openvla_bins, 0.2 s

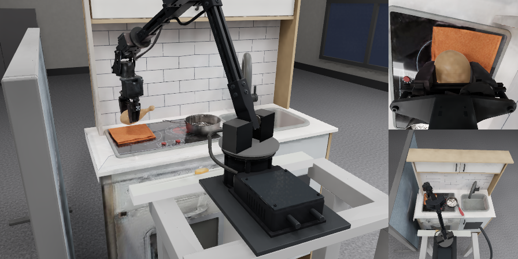R -163 -36 842, 1 94 34, -56 -28 78, 44. Camera 391, 0 -93 -36

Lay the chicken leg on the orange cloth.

124 135 129 128 128 128 0
